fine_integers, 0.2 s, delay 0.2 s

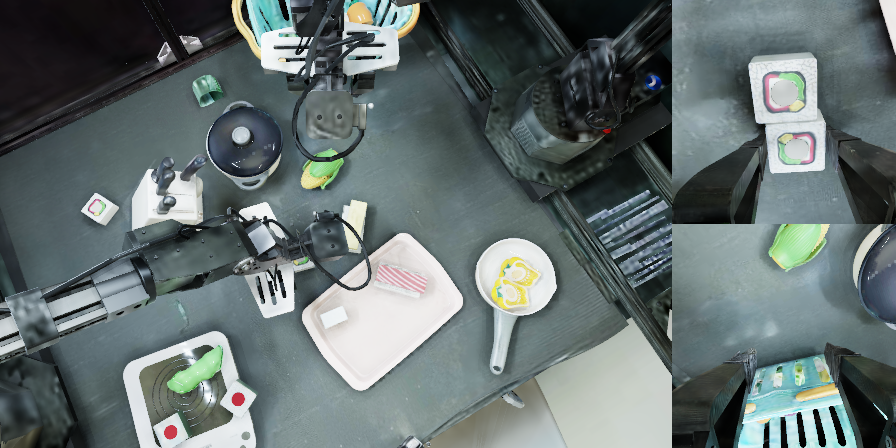R 160 -155 173, 0 0 -100, 47 88 0, 44. L 16 23 17, -3 -13 -99, -97 24 0, 37. Camera -112 -10 700, 21 -11 -97, -49 -87 0
15962,-15452,17320,7648,30436,-27,4417,1619,2258,1674,18728,-23909,1232,3658

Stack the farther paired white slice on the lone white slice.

15961,-15459,17312,7657,30436,-47,4436,1742,3067,7360,18720,-23923,1213,0
